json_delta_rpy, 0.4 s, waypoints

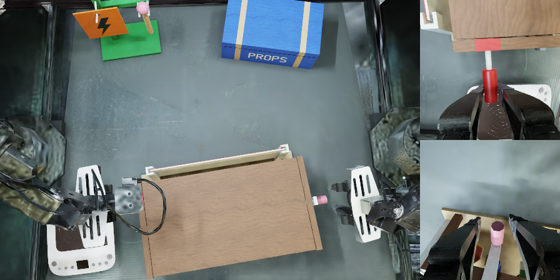R -113 -261 70, 23 23 -95, -95 -14 -26, 34. L -122 225 118, 4 -25 -97, -99 -13 -1, 16. Camera -163 12 949, 21 1 -98, -2 -100 -1

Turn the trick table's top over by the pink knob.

{"right": {"position": {"x": -5.7, "y": 19.3, "z": -7.8}, "rotation": {"roll": 1.0, "pitch": 0.0, "yaw": 0.1}, "grip": 0.56}, "left": {"rotation": {"roll": 0.1, "pitch": 0.1, "yaw": 0.0}, "grip": 0.10}}
